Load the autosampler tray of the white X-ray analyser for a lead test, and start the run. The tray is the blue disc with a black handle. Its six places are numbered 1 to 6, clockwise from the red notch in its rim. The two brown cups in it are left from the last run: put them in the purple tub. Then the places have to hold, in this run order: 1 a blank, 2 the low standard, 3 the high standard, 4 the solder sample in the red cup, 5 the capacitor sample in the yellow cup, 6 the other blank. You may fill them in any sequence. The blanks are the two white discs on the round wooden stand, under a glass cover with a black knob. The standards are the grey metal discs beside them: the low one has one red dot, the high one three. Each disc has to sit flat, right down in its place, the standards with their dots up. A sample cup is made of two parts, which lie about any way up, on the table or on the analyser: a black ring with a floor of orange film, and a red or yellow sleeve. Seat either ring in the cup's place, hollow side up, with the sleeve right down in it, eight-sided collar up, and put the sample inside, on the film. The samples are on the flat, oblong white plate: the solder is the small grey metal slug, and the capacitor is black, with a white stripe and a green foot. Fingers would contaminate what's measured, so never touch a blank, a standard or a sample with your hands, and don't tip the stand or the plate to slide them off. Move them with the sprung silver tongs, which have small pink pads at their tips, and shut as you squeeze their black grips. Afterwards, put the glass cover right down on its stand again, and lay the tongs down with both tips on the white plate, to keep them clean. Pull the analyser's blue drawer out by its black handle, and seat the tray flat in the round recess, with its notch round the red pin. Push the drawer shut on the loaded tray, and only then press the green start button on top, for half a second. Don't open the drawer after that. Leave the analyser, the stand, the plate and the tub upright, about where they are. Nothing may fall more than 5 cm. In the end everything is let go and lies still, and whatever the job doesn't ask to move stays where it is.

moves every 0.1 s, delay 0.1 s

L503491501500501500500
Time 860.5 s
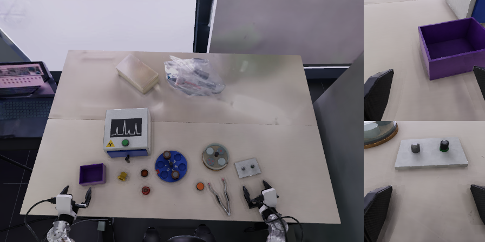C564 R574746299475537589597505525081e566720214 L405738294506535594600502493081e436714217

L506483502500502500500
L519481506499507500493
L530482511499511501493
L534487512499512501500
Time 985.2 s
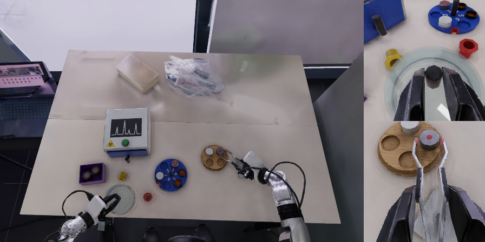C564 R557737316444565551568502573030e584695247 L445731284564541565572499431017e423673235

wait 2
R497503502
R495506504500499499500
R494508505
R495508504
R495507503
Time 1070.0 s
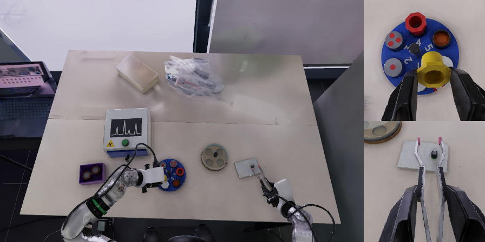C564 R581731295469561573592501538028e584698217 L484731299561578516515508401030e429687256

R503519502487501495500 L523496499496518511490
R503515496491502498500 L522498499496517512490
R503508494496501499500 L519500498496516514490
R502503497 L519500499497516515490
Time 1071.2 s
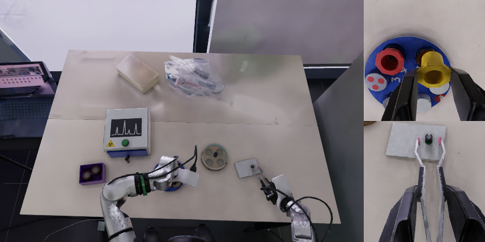C564 R583736295473571565593501537028e586697221 L497736297514599492477496403030e454682279

L502503505505502506490
L502501505504501504490
L503498505504502502490
L504495505503502500490
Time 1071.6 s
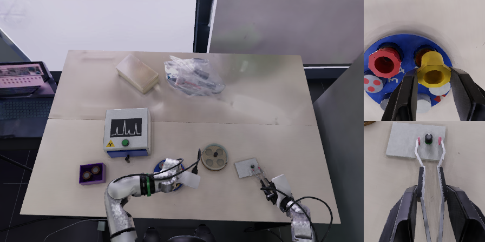C564 R583736295473571565593501537028e586697221 L496738297506600494477496403030e457682280

L505494505503502499490
L505494505503502499490
L505494505503502499490
L505496504502502499490
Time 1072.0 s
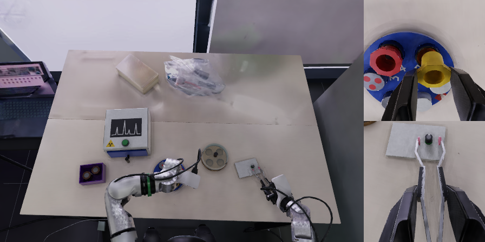C564 R583736296473571565593501537028e586697221 L496738297506600496477497403030e457682280

L504497502
L502498501
hold
hold
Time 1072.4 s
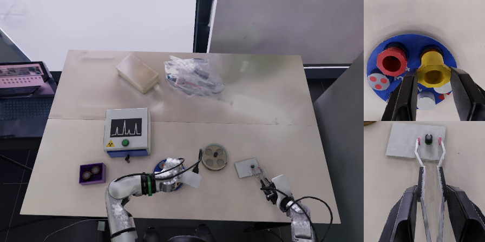C564 R583736296473571565593501537028e586697221 L497737298506600497476499403030e458681280

hold
L500502500
L499504500
L499506500
L499508499499500499490
L497508500500500500490
L496508500500500501490
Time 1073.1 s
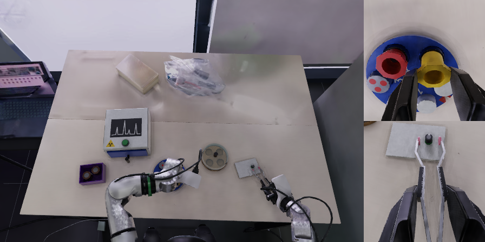C564 R583736296473571565593501537028e586697221 L497739298507600497475499403030e458682280

L495505501
L496505499
L497504499500499504490
L498504499500499506490
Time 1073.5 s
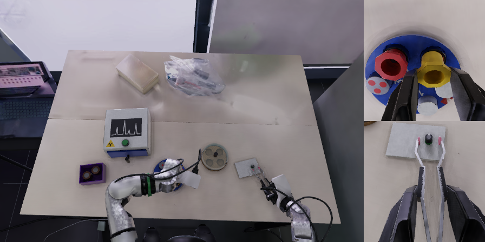C564 R583736296473571565593501537028e586697221 L497739299507600498475500403030e458683280

L498504499501499510490
L498505499502499512490
L498506499503499515490
L497507498503499517490
